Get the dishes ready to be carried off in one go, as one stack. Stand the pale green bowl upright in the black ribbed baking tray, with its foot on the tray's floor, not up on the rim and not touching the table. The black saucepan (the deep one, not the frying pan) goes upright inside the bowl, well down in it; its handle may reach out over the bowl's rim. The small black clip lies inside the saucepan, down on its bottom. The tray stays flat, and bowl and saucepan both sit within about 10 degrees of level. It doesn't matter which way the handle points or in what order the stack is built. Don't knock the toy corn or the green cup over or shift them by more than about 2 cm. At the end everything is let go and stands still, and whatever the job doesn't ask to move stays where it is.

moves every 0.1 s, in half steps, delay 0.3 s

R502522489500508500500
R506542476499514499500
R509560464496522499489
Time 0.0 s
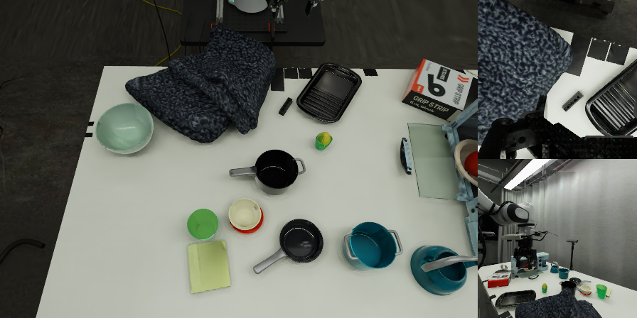C563 R537643428493599509597504523088e519543534

R509560462496526499489
R510556466496530499476
R510558463496532499484
R507558463494534500470
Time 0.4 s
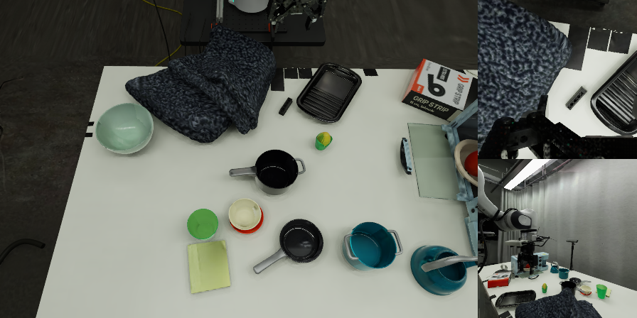C563 R538653422495600508600504508076e520543526

R509556464494536500481
R507556466493536502471
R507558466494534503477
R506562467496532502487
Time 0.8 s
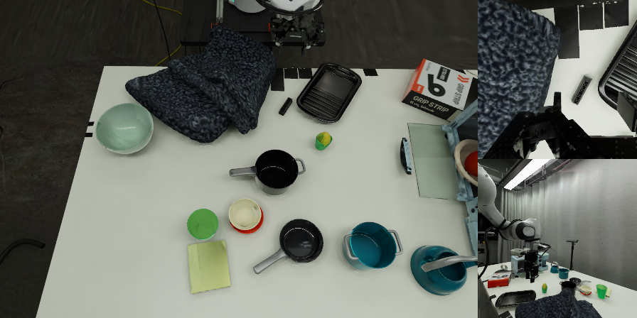C563 R540664416497600506599503486057e520545517

R508562469496532502500
R502536480496518502500
R501530484496512502500
R502528486497514500500
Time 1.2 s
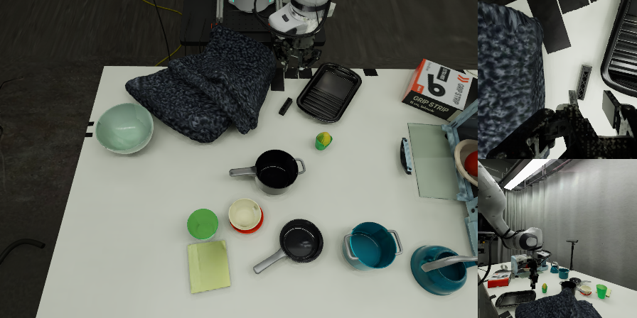C563 R541676410498600504592503461031e521548507

R502540483499514501500
R501528487499508501500
R501514490
R500512494
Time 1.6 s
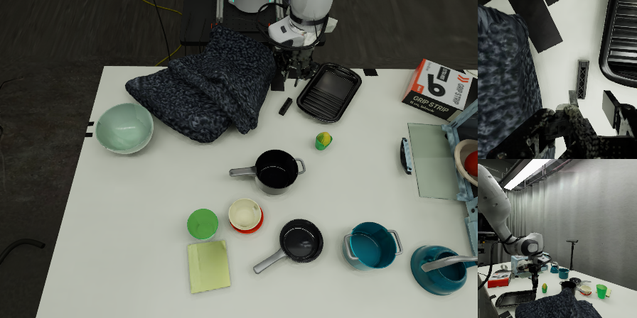C563 R542684407498600502587503451031e521550502

R500520494499502501500
R498520493
R500514494
R500512494500502500500
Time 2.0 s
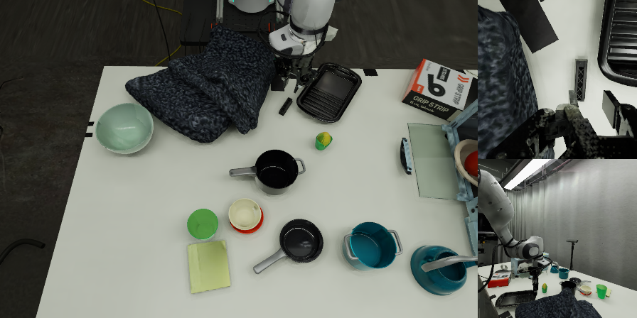C563 R542688406497600502586503449031e522552498

R500514494
R498514493
R500508494
hold
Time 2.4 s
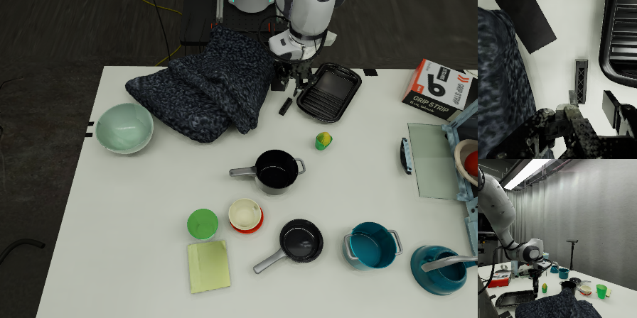C563 R542691405497600502585503448031e522554495

hold
hold
hold
hold
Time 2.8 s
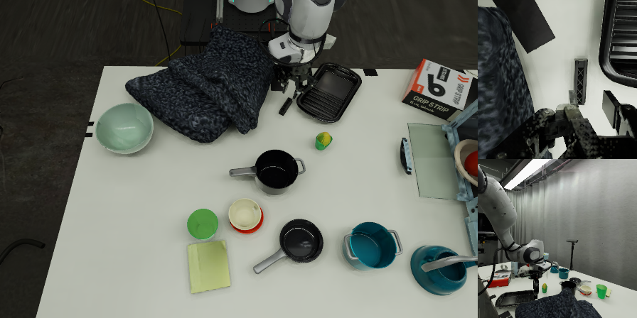C563 R542693404497600502585503447031e522555493

hold
R500516500
R499532501
R497550500
R497548500
R499536499
R501526499
R500522500
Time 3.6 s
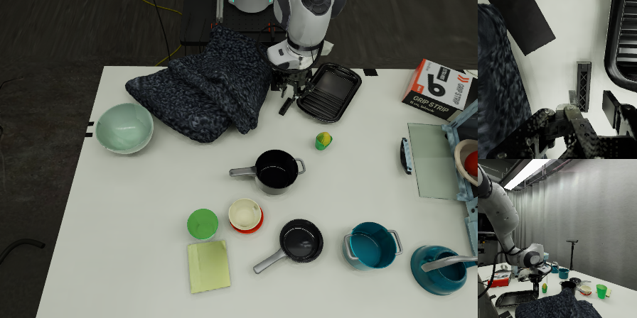C563 R542700405497600502585504447031e522557490

R499522499
R499514499
R499510499
R500510500
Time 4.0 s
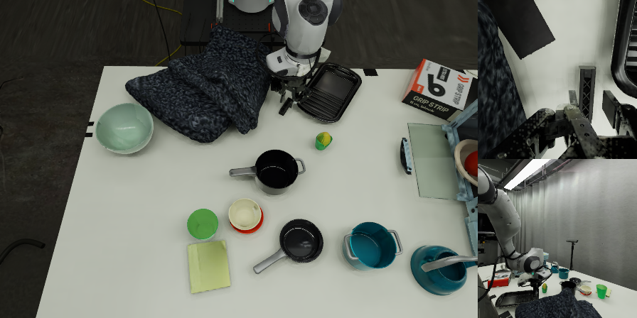C563 R542705405497600502585504447031e523560486

R500516500
R500516500
R500512500
R500506500
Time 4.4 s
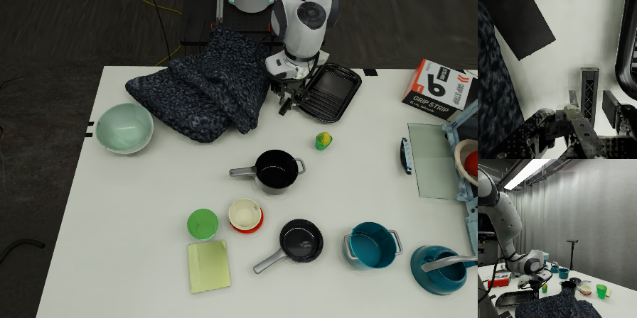C563 R542708405497600502585504447031e523561485

hold
hold
hold
R500500500500500500469
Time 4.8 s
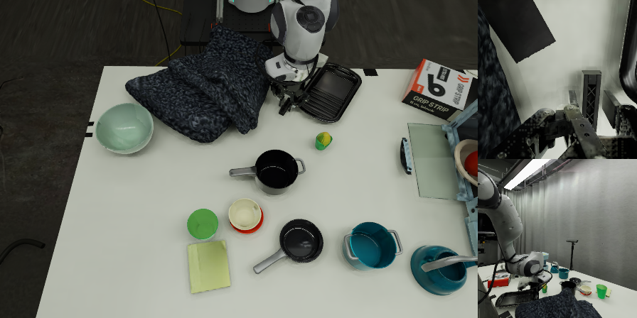C563 R542710405497600502585503447031e523562484

R500500500500500500469
R500500500500500500471
R500500500500500500481
R500500500500500500481
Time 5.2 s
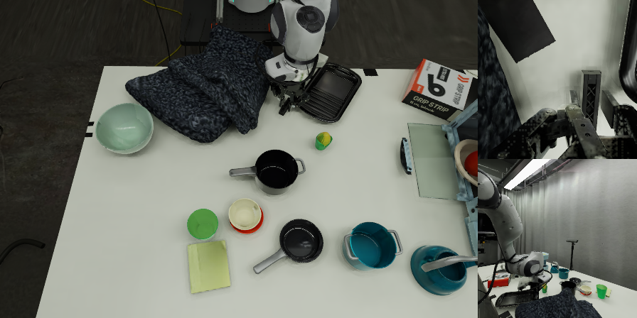C563 R542710405497600502585503447024e523562483

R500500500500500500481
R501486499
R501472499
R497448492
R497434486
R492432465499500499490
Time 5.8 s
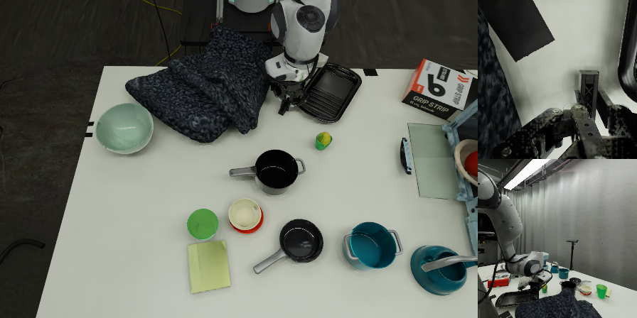C563 R542709404497600501585503447019e523562484

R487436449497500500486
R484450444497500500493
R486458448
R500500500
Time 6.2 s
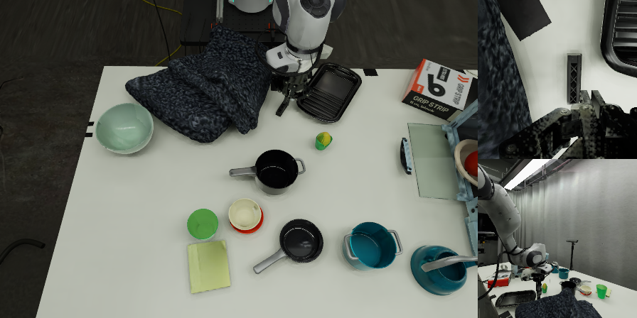C563 R540696398497600500585503447003e522558489

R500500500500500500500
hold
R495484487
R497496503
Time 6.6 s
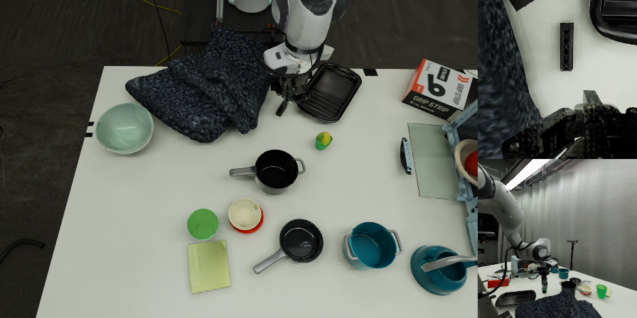C563 R538691392496600499585503447000e522558488

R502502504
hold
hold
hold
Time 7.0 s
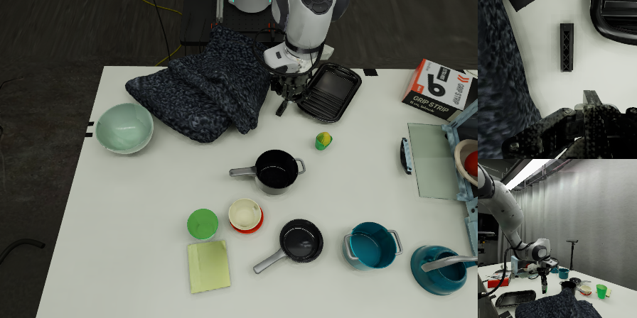C563 R538690391496600498585503447000e522558489

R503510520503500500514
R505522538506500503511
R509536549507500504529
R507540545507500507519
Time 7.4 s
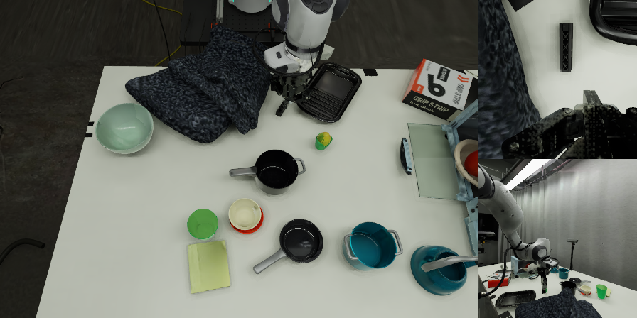C563 R538690392496600499585503447001e522558489

R502526524503500506518
R499528513502500504508
R497532509
R498538514503500503500
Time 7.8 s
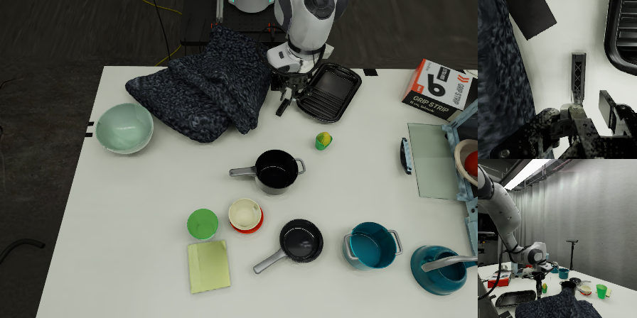C563 R540697401493600504585508448028e523558489

R499532504
R497522500
R497520497
R497516497
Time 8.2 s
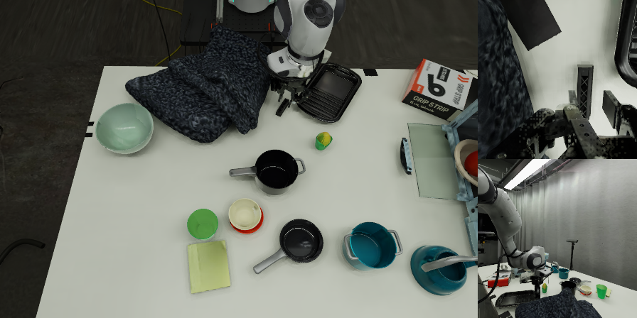C563 R540703404492600505585509448032e524560486

R497512497
R497512497
R497516497
R497516497
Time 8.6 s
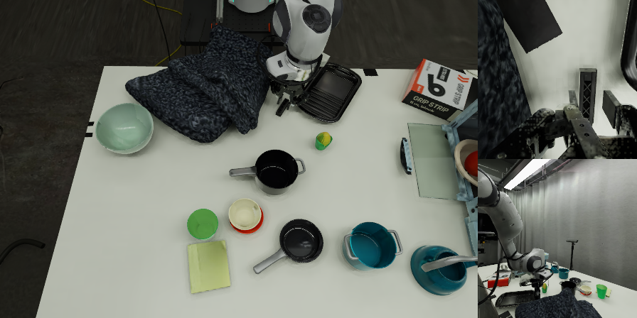C563 R539706404492600506585510448032e524561484

R497514497
R500508497
R500504497
hold
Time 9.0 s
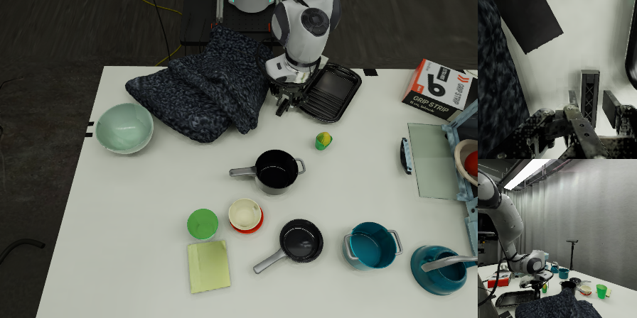C563 R539709404492600506585510448032e524562483

hold
hold
hold
hold
hold
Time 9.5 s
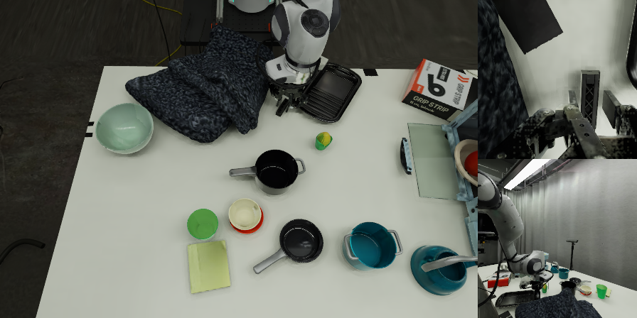C563 R539709404492600505585510448032e524563483

R499502499500500500468
R500500500500500500468
R500500500500500500471
R500500500500500500480
